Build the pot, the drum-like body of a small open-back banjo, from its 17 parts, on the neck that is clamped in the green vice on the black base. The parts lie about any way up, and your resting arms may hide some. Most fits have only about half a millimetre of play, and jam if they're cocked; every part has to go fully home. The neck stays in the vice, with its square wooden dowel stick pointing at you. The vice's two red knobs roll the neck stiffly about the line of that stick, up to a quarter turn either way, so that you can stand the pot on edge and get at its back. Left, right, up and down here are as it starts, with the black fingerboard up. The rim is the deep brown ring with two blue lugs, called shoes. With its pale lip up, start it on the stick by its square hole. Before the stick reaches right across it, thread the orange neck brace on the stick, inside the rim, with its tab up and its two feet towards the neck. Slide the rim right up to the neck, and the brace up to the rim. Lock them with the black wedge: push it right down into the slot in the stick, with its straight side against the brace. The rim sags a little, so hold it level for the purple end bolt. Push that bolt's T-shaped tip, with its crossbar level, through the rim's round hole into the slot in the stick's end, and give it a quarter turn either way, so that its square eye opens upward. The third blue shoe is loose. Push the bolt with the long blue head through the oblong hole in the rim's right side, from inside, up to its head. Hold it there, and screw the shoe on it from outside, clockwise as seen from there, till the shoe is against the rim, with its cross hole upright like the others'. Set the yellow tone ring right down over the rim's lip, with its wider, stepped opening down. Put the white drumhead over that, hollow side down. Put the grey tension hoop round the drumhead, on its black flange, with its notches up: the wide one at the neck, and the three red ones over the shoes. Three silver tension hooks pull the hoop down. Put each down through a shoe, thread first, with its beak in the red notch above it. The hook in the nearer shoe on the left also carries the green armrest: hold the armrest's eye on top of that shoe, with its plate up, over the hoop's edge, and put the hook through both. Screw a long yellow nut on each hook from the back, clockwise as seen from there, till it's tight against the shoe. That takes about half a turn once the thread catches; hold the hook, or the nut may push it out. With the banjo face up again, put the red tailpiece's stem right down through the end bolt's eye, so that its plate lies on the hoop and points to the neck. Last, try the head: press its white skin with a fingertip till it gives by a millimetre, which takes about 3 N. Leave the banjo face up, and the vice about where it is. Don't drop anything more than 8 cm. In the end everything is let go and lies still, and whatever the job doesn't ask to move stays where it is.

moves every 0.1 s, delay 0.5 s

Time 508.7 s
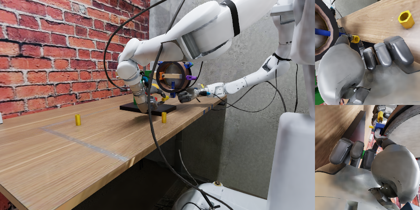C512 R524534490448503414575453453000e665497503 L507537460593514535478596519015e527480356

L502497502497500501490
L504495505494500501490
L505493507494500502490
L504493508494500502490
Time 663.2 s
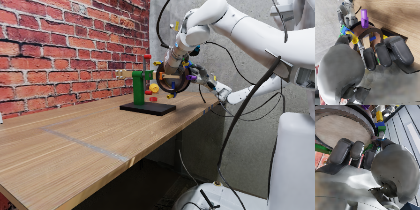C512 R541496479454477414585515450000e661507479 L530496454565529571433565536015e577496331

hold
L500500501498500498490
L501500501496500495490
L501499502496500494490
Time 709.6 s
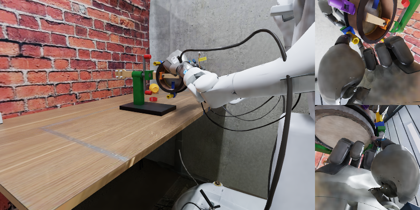C512 R541496479453477415585515449000e661507479 L532497457530529591419458540017e576490325

L499503502506499510490
L500503503506499510490
L500503503506499510490e503514522
L500503503505500509490e506514522
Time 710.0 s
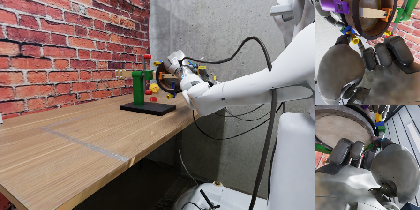C512 R541496479453477415585515449000e661507479 L532497458525525593427442535017e573494330

L499503501503500508490
L498503500502500506490
L499503500502500504490e505507513
L500503503e508507512
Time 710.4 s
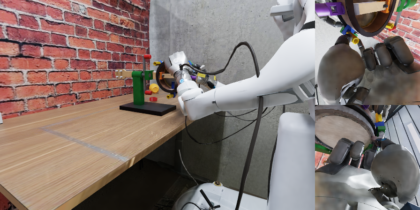C512 R541496479453477415585515449000e661507479 L532497458520519596436429528017e571497335

L499503504
L500502503
L500503503
L500503503
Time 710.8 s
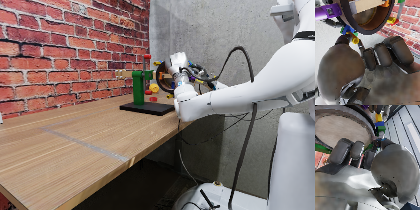C512 R541496479453477415585515449000e661507479 L532497458519515597443421523016e572501341

L500503503
L500503503
L500503503
L500503503
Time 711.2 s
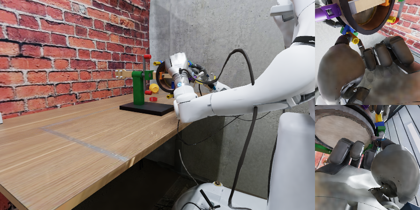C512 R541496479453477415585515449000e661507479 L532497458518514597443421522016e574502344

L500503503
L501502502499499500514
L501501501499499500509
L500502500499500500512
L499500498500500500506e509506510
L496500495500500500508e510506511
L492499491500499500506
L491500490496499494509
L494500492492500487507
L498501493490501484500
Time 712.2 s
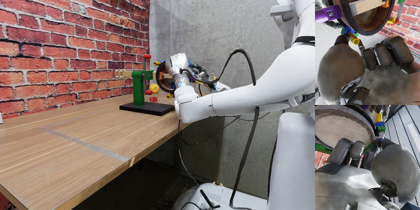C512 R541496479453477415585515449000e661507479 L532498458519515597443421523025e575503344

L499501494490501484500
L500501496490500484500
L501501497489500483500
L503500498489501483500
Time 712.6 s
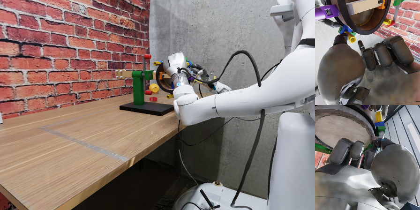C512 R541496479453477415585515449000e661507479 L529498455519517597438426525034e578503344

L503499499490501484500
L503499500490501484500
L503499500490500484500
L503498500490500484500
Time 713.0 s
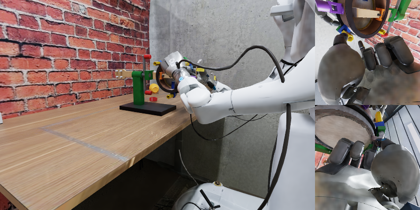C512 R541496479453477415585515449000e661507479 L528498453524525594422447535035e585499335

L503497499491501484500
L502497499491501484500
L501498500490500484500
L501497500490500485500
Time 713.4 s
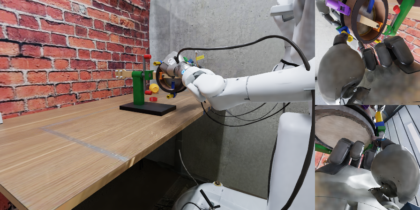C512 R541496479453477415585515449000e661507479 L528499453532532589413474541035e589493326

L501495500490501485500
L501495500490501484500
L500495500491501485500
L499494501491500485500
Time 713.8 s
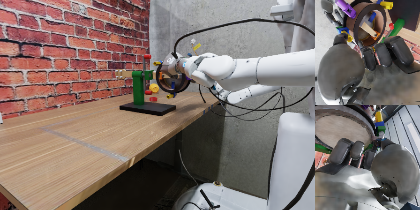C512 R541496479453477415585515449000e661507479 L528499453541535584410502543035e591488321

L498494501491500485500
L499493502491501486500
L497493502491501486500
L497492502491500486500
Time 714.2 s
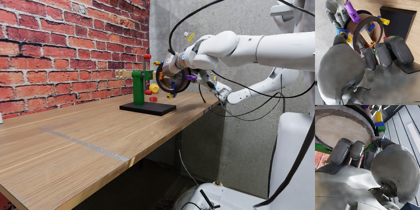C512 R541496479453477415585515449000e661507479 L529499453550536579414530541035e589486318

L496492502491500486500
L497492503491501486500
L497492505491501485500e452504527
L497493506491500485500e451500529
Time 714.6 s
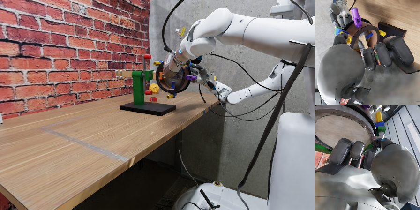C512 R541496479453477415585515449000e661507479 L529500453559533573425556536035e580487321

L496494505491500486500
L495494504495500493500
L493497501497499498500e483488499
L496499500
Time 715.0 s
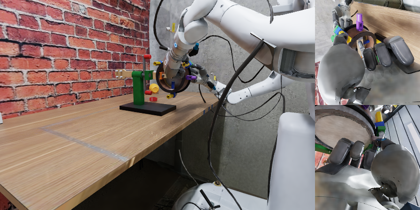C512 R541496479453477415585515449000e661507479 L530499453568527568444579525035e563489329

hold
hold
hold
hold
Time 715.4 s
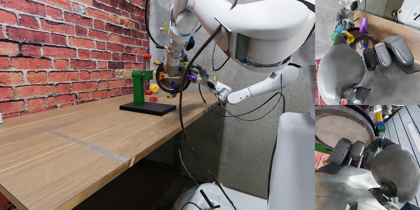C512 R541496479453477415585515449000e661507479 L529498455571523566454587519035e550486333

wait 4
Le496487490
Le493478483
L499502499
L501503499
L502501500
hold
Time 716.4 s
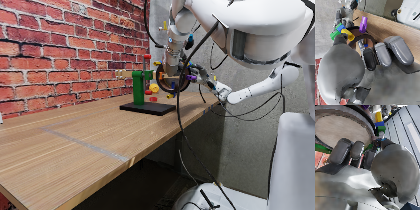C512 R541496479453477415585515449000e661507479 L529497455571524566454587518035e548484333

hold
hold
hold
hold
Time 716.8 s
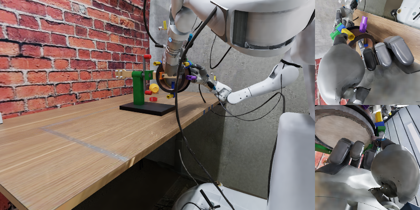C512 R541496479453477415585515449000e661507479 L529497455571524566454587518035e547480329

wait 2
L501499503503501499488
L502497505505502498488
L503499503504502498495e500485487
L502500502504501498500e499482486
L502501502503501498500
L503502502
L502501503
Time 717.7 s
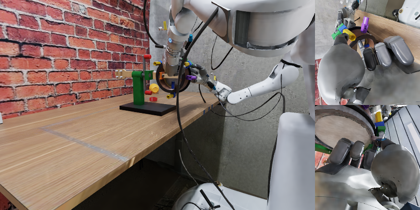C512 R541496479453477415585515449000e661507479 L529497455572521566455587521029e547479328

L501501503
L501499504e496493498
L501499502e496492497
L500500500
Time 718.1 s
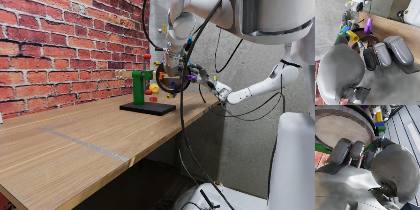C512 R541496479453477415585515449000e661507479 L530496457574516566458586527025e547475325

hold
L500499499
hold
hold
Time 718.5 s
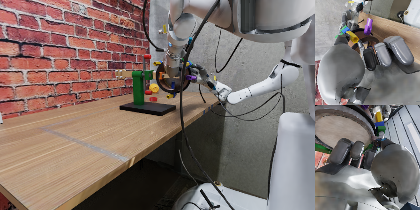C512 R541496479453477415585515449000e661507479 L531496457574516566458587526025e547474325

hold
L500500499500500500475
L500500499500500500475
L500500499499500500487
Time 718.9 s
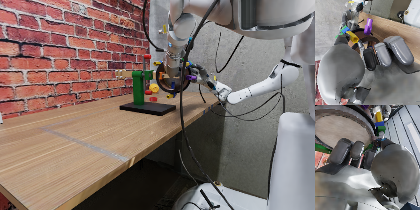C512 R541496479453477415585515449000e661507479 L531496457574516566458587527025e547473324

L500500500499500500487
L499500500500500501487
L499501506
L499502506
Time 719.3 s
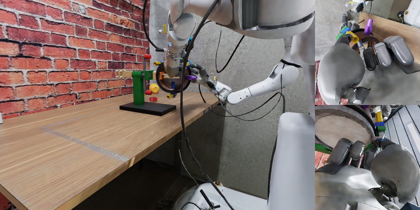C512 R541496479453477415585515449000e661507479 L531496457574516566458587527016e547473324

L499499500
R500500497 L499498495501500499490
R500500497 L499497492502501502490
L499498495503500504490
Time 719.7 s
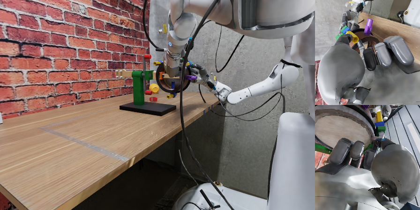C512 R541496479453477415585515449000e661507479 L531496457574516566458587526016e547473324

L498501499503499508490
R501500502 L498503504504500510490
R501500503 L499502504505500511490
R500500502 L500500498507500512490
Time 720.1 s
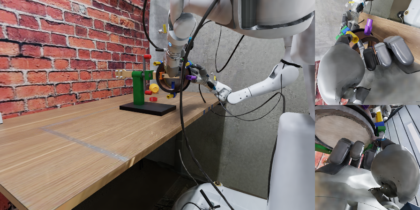C512 R541496479454477414585515450000e661507479 L531496457574516565457586527016e547473324

L500499493508501512490
L502499490507501511490
R500500502 L502502496506500511490
R500499504 L503504504506499512490
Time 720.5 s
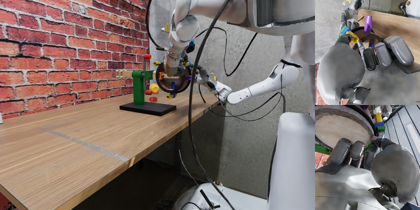C512 R541496479454477414585515450000e661507479 L531496457572522566447578533016e553472319

R500499504 L502505509507499512490
R500499504 L502504506507499511490
L504502500508501511490
L504501494508503510490
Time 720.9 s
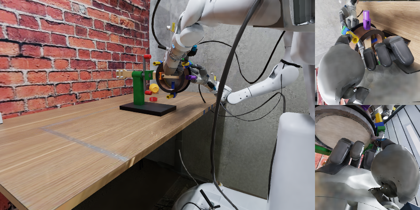C512 R541496478455478414586516451000e661507479 L530496455568527568435565540016e560472315

L503502492508502510490
R500499502 L501503497508500511490
R500499503 L501506503507498512490
R500499502 L499506505507498512490
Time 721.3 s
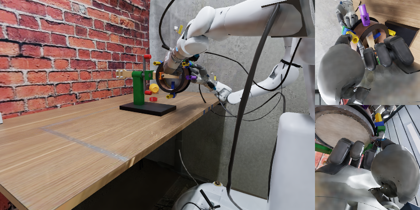C512 R541496479454477414585515450000e661507479 L531496457563532571425547545016e565473314

R500500502 L499505503507499511490
L499504499507500511490
L499503494508501511490
L499503494508501512490
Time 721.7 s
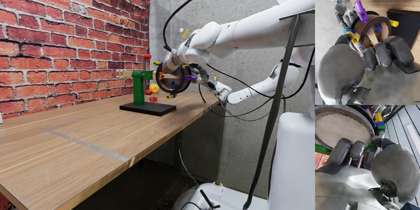C512 R541496478454477414585515450000e661507479 L531496456558535574418528550016e571474312

L498505501508500512490
L496506506507498511490
L495506505507498511490
L496504499507500512490
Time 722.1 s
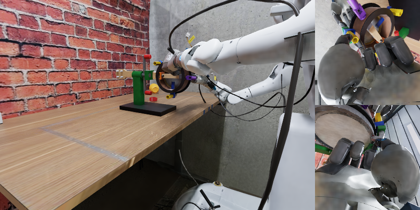C512 R541496478454477414585515450000e661507479 L531496456551536578415508552016e573478314

L497504494508501512490
L498503495508501512490
L498504502508500511490
L498505507508500511490
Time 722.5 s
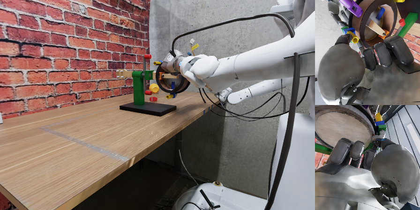C512 R541496478454477414585515450000e661507479 L531496456545534583415486552016e574483318

L498505509508499511490
L498505507507500512490
L501504503505501512490
L501503498504501511490
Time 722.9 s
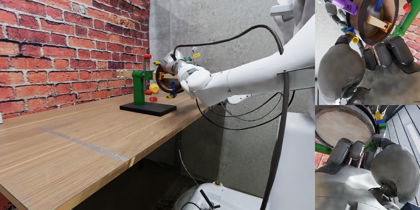C512 R541496478454477414585515450000e661507479 L531497455540532586420466550016e574488323

L500500500500500500490
L500500500500500500490
hold
hold
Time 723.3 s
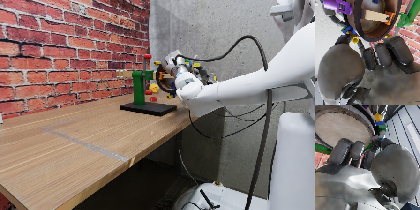C512 R541496478454477414585515450000e661507479 L531497456535527590428447545016e572494330

hold
L500501500500500500514
L499500500500500500509
L498500499500500500513
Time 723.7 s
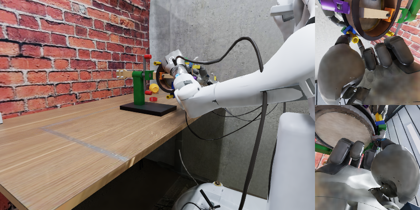C512 R541496478454477414585515450000e661507479 L531497456534527590430443543016e571495332

L497500498500500500506
L495500494500500500508
L493499491500500500506
L492499491496500494509
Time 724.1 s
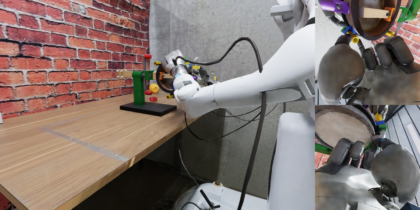C512 R541496478454477414585515450000e661507479 L531497456534527590431442543018e571495332

L493500492492500487507
L498501495494500491500
L501501497493500490500
L498500497491500486500
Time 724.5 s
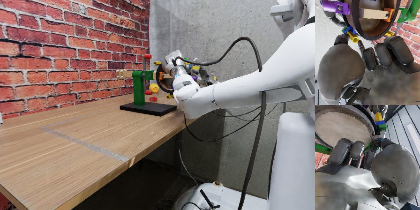C512 R541496478454477414585515450000e661507479 L531497454534527590431442544028e571494331

L500501496490500484500
L502501497490501484500
L503501499490501484500
L502500500490501484500
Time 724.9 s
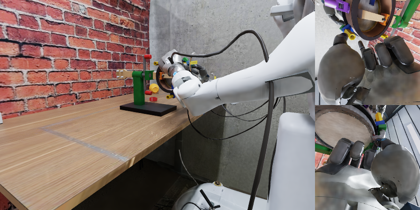C512 R541496478454477414585515450000e661507479 L528497452538529588424455548035e570490325

L503500500490501483500
L502499500489500484500
L502499500489500484500
L503499500490501484500
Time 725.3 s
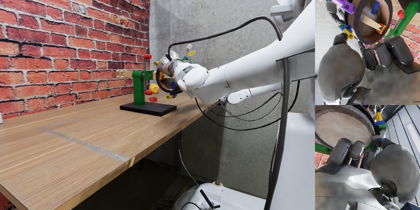C512 R541496478454477414585515450000e661507479 L527497451545531584417480552035e570481318

L503500500490501484500
L502499500490501484500
L501498500490501484500
L501499500490501484500
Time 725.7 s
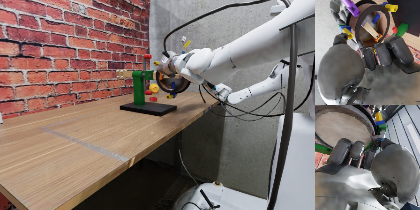C512 R541496478454477414585515450000e661507479 L527497451553532579416508553035e568472312

L501499500490501485500
L501499501490501485500
L500498501490500485500e488497504
L499497501490500485500e486499507
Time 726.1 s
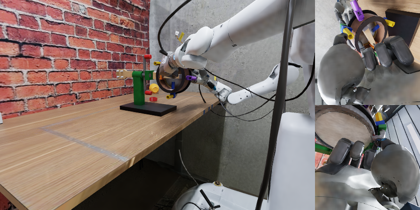C512 R541496478454477414585515450000e661507479 L527497451561528574421536551035e564464309

L500495503491501485500
L500496504490501485500
L499497504490501485500
L499499504490501485500e476503516
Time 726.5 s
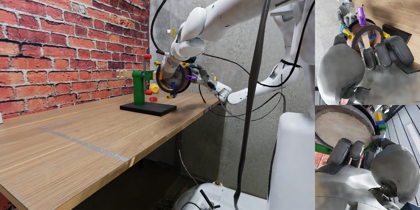C512 R541496478454477414585515450000e661507479 L528498450568523570435563543035e558459310

L498500502494500492500e488511511
L499496503
L500498501
hold
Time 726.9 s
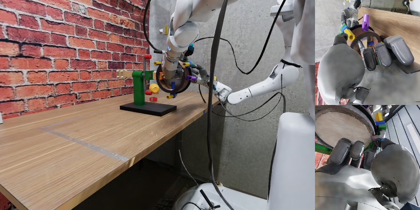C512 R541496478454477414585515450000e661507479 L528497451573516567450579535035e552457313

hold
hold
L503499503499500500496
L504499505
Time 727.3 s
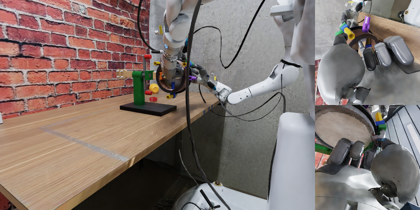C512 R541496478454477414585515450000e661507479 L528497452574513566459586529035e547457316

L504499504e500515505
L504500503498500500500e501519506
L505497505
L504496506
L504498505
L504500504499500500491e499511506
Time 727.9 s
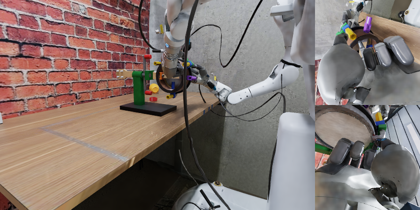C512 R541496478454477414585515450000e661507479 L528496453574514566458586528034e546458317

L504500504499500500491e500512506
L503499504
L502499504
L502499503
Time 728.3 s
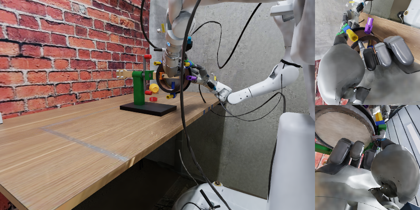C512 R541496478454477414585515450000e661507479 L530495455574515566458587527034e545463319

L500500500
hold
hold
hold
